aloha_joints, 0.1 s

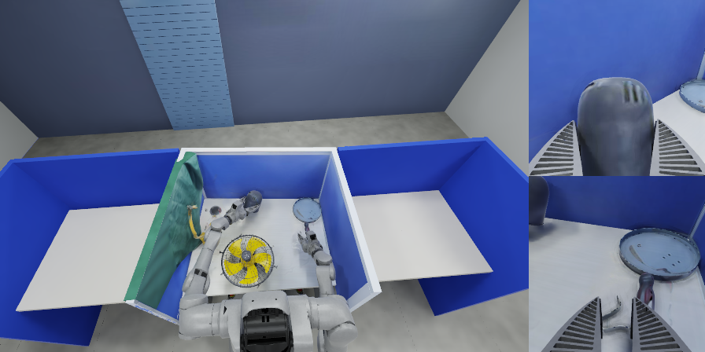R joints -93 -2 9 -123 -10 -47 25, 510 -247 57, 77 16 -62, 20 -98 0, 40. L joints 47 19 24 -64 -15 9 -27, 734 68 112, 73 -57 -39, -62 -78 -2, 101. Camera -115 -13 1421, 63 -1 -77, -5 -100 -3
[0.825, 0.334, 0.412, -1.109, -0.256, 0.162, -0.479, 0.85, -1.630, -0.041, 0.155, -2.148, -0.175, -0.812, 0.444, 0.33]

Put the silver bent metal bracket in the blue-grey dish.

[0.844, 0.314, 0.371, -1.110, -0.226, 0.175, -0.499, 0.80, -1.630, -0.041, 0.155, -2.148, -0.175, -0.812, 0.444, 0.34]
